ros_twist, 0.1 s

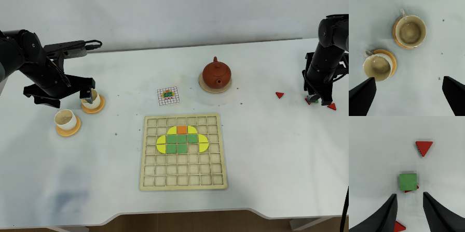R 444 -363 38, 1 -12 -99, -100 5 -1, 34. L 411 288 120, 17 -2 -98, 6 -100 3, 83. Camera 20 -2 630, 54 4 -84, -3 -100 -7

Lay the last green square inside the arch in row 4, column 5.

right_twist: {linear: {x: 0.008, y: -0.010, z: -0.048}, angular: {x: -0.04, y: 0.02, z: 0.00}}
right_gripper: {position: 0.035}
left_twist: {linear: {x: 0.000, y: 0.000, z: 0.000}, angular: {x: 0.00, y: 0.00, z: 0.00}}
left_gripper: {position: 0.084}
